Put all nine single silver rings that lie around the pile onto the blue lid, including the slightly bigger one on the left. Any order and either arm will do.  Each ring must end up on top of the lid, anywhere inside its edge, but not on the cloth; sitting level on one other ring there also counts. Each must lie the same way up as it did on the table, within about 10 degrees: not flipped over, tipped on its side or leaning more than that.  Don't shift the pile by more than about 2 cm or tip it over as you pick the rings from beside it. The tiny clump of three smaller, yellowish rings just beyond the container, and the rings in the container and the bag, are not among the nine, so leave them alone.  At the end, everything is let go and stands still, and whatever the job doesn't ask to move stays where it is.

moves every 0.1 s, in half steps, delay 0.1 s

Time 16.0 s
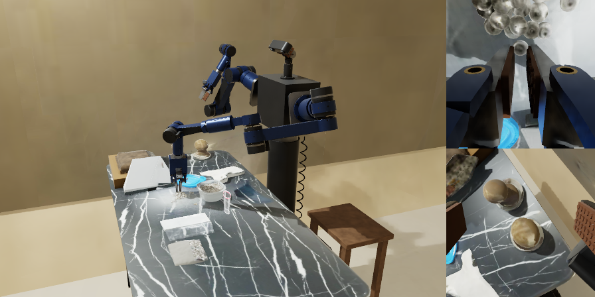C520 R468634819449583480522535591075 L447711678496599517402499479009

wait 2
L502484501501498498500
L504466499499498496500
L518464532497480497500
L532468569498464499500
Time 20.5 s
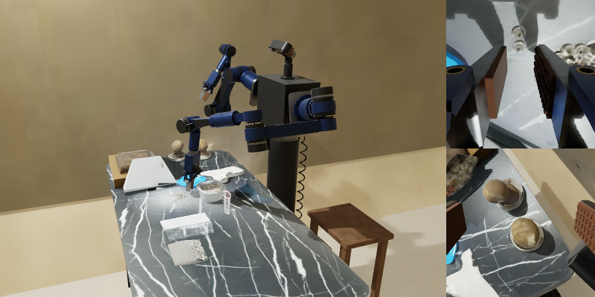C520 R468634819449583480522535591075 L461708674488599505461500408020

L499514502
L497514501
L497510501
L500508500
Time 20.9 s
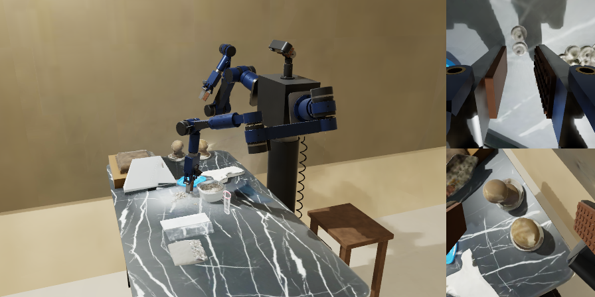C520 R468634819449583480522535591075 L460710675488599505461500408020

L500506500500500500489
L500502500500500500489
L500500500500500500493
hold
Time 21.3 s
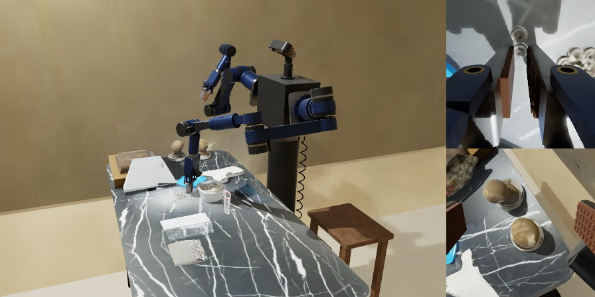C520 R468634819449583480522535591075 L460711675488599505461500408009

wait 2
L503482499
L505466498
L501464520
L499468544
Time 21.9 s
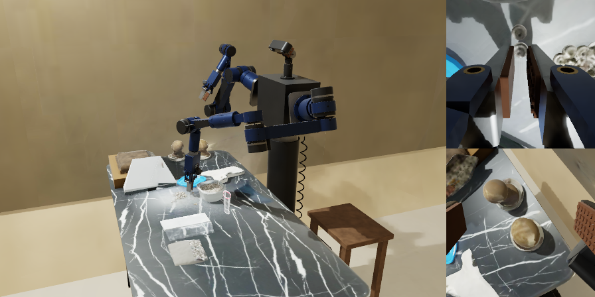C520 R468634819449583480522535591075 L460708675488599505461500408009

L498478589503500503500
L496486622
L496496635501500503500
L493504638503500503500
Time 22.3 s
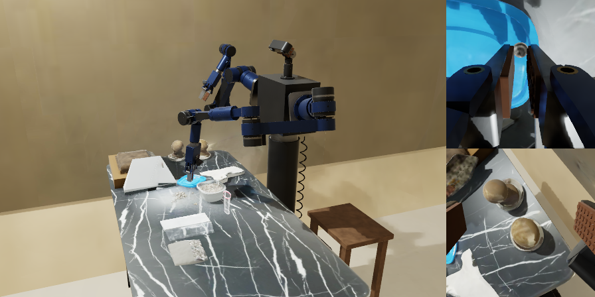C520 R468634819449583480522535591075 L460703695487599507461501408009

L497514603
L498522570501502503500
L500514534
L504504508
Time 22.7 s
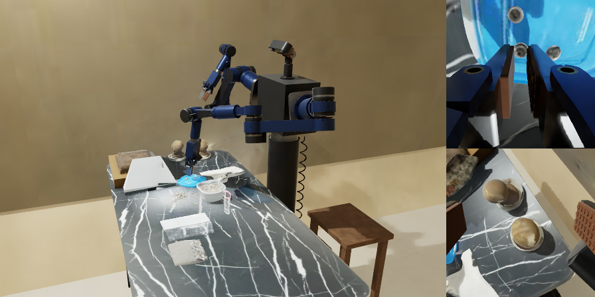C520 R468634819449583480522535591075 L458705714485598508461501408009

hold
hold
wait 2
L497508501
L496516501501500503500
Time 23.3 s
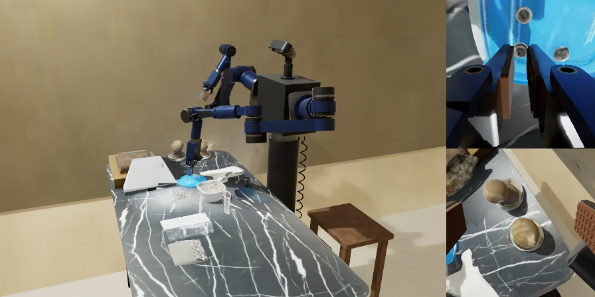C520 R468634819449583480522535591075 L458706715485598508461501408009

L497514501
L498510499
L500506500500500500513
L502504501500500500513
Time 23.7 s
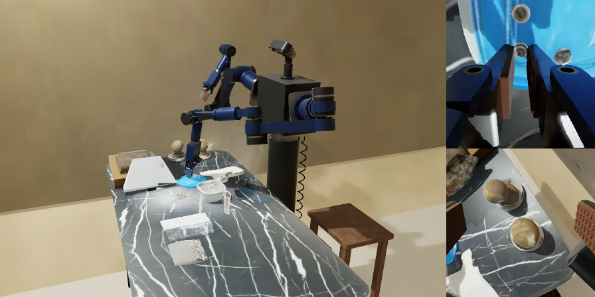C520 R468634819449583480522535591075 L457709715483598509461502408011

L500502500500500500509
hold
hold
hold
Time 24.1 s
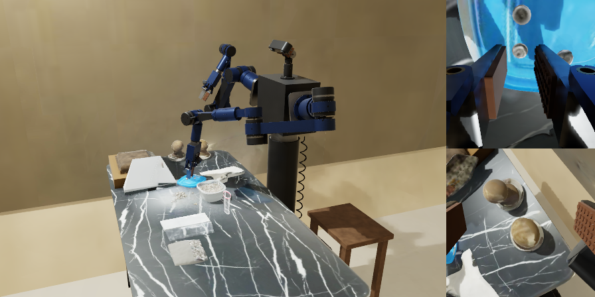C520 R468634819449583480522535591075 L458709715483598509461502408021

L503484499
L505470498497500497500
L507468475
L509472452498500495500
L511478406
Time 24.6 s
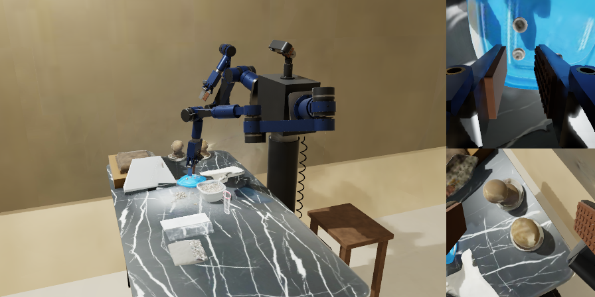C520 R468634819449583480522535591075 L460704711486599507461501408021

L514486373
L513494358
L513506360
L508516396499498497500
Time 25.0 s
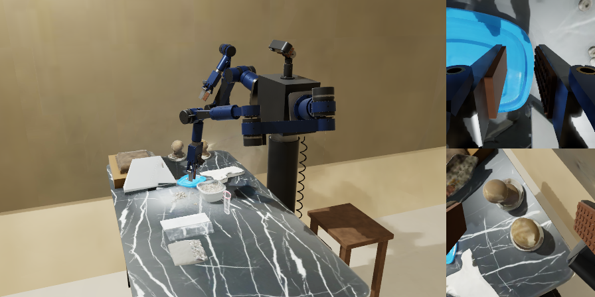C520 R468634819449583480522535591075 L463702686487599507460501408021

L503524433
L500524470
L498524493
L500514500
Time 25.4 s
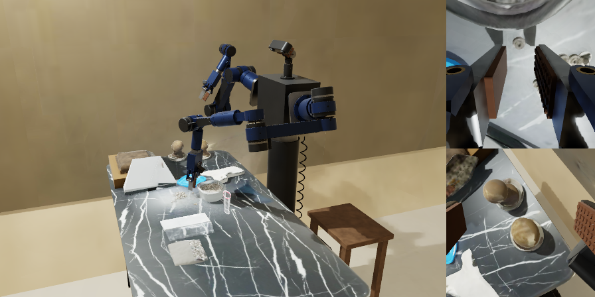C520 R468634819449583480522535591075 L463706673488599506461501408021

hold
hold
hold
L497508501
L497518501
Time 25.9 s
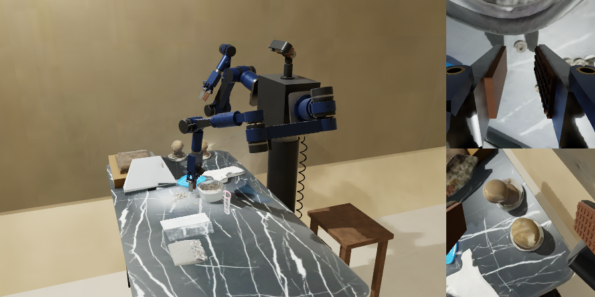C520 R468634819449583480522535591075 L464708674488599506461501408021

L499518502
L500516500
L500508500498500499488
L500502500498500499488
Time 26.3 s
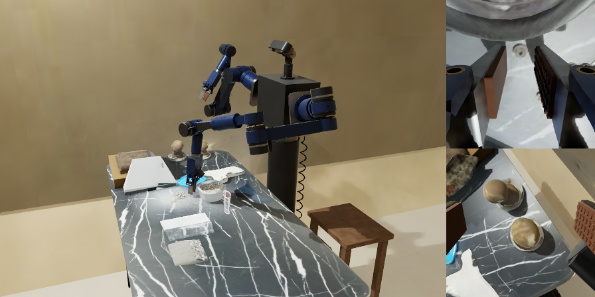C520 R468634819449583480522535591075 L463711674488599506461501408018

L499502502500500500493
hold
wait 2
L502478501
L506456502
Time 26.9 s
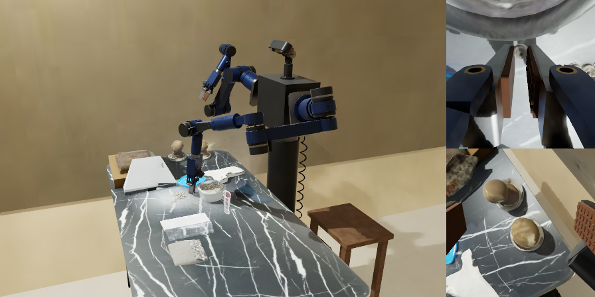C520 R468634819449583480522535591075 L463711674488599506461501408009

L498458540500490500500
L492466580499482497500
L491484614499486497500
L489500630498488499500
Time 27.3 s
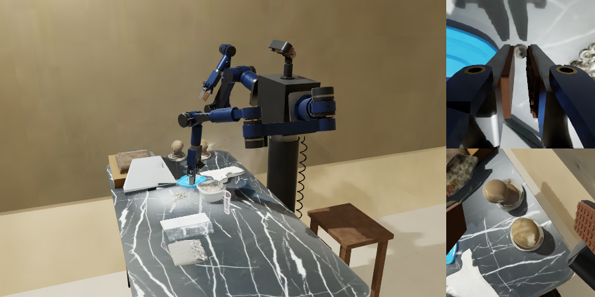C520 R468634819449583480522535591075 L463704685489599504469500405009

L494512604498494499500
L495520577502500501500
L497514537
L501504509
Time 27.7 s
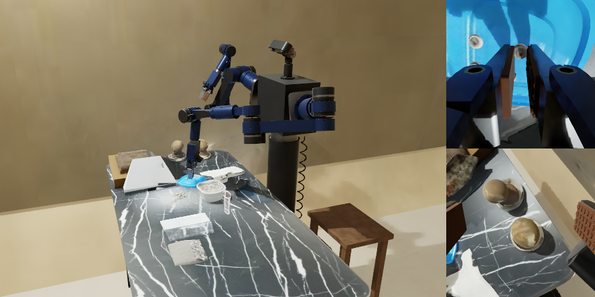C520 R468634819449583480522535591075 L460705704489599503473500404009

hold
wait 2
L500508500
L498516499499500502500
L497514501
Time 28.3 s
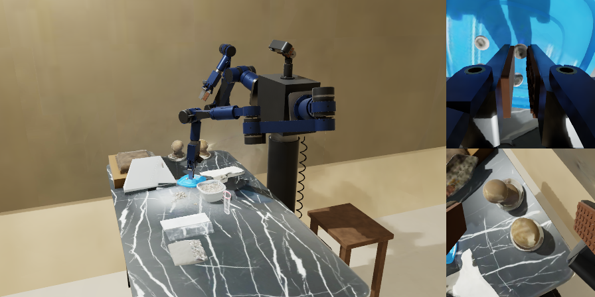C520 R468634819449583480522535591075 L460707705489599503473500404009

L499512502
L500508500502500501513
L500502500502500501513
L500500500500500500509
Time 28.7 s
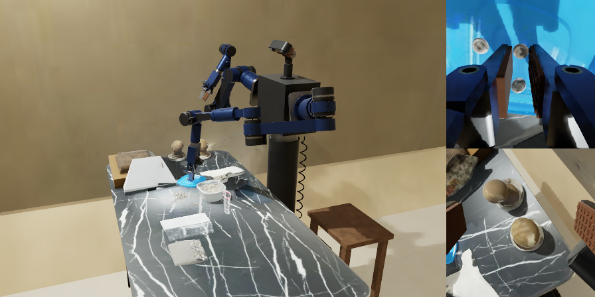C520 R468634819449583480522535591075 L460709705488599504473501404016

hold
hold
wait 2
L501484496
L502470494499498497500
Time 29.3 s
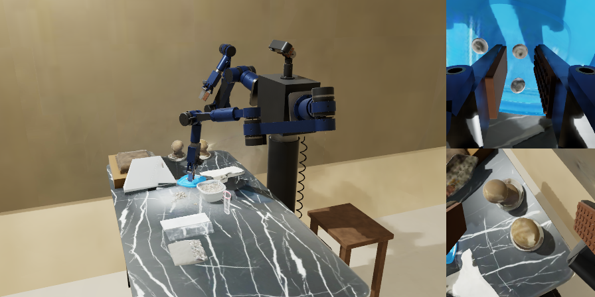C520 R468634819449583480522535591075 L460709705488599504473501404020

L484468467497488497500
L471472440496478499500
L455480407498468499500
L444486386500460500500
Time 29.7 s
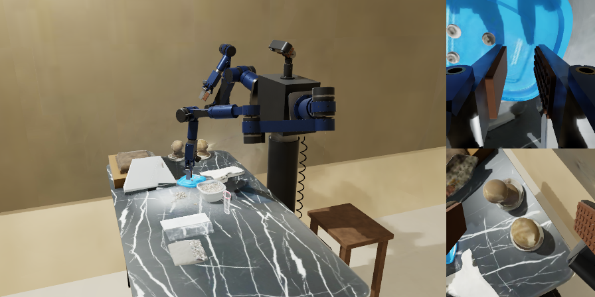C520 R468634819449583480522535591075 L457703696490599501485499401020

L439494382499458502500
L440506385499460502500
L456518416499470502500
L472524449499482502500
